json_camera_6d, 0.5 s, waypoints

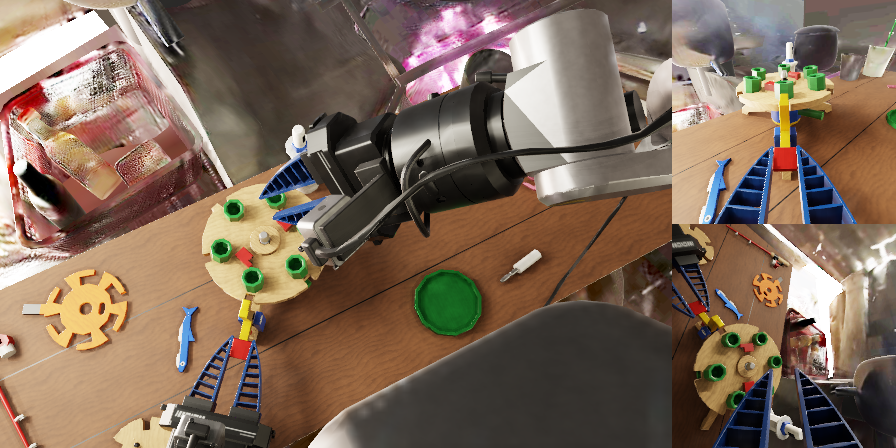R -56 -23 571, -78 20 60, -49 -79 -37, 21. L -111 148 671, 22 -86 45, 98 20 -8, 22. Camera 878, 0 -36 -93
{"right": {"position": [-0.056, -0.023, 0.571], "rotation": [-0.400, 0.580, -0.709, -0.486, -0.791, -0.372], "gripper": 0.021}, "left": {"position": [-0.111, 0.148, 0.671], "rotation": [0.017, -0.461, -0.887, 0.976, 0.199, -0.085], "gripper": 0.022}}

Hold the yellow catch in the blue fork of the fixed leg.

{"right": {"position": [-0.055, -0.023, 0.571], "rotation": [-0.401, 0.579, -0.710, -0.485, -0.791, -0.372], "gripper": 0.021}, "left": {"position": [-0.110, 0.150, 0.678], "rotation": [0.015, -0.462, -0.887, 0.975, 0.204, -0.090], "gripper": 0.000}}
